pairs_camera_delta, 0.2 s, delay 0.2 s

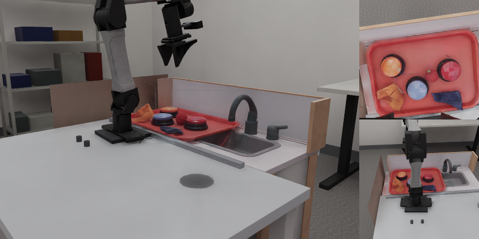R -32 -208 1199, 21 91 36, 55 20 -81, 73. Camera 383, 0 -97 -24

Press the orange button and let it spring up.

position x=-3 y=+3 z=+0 rotation rx=-0.9 ry=-0.3 rz=+1.3
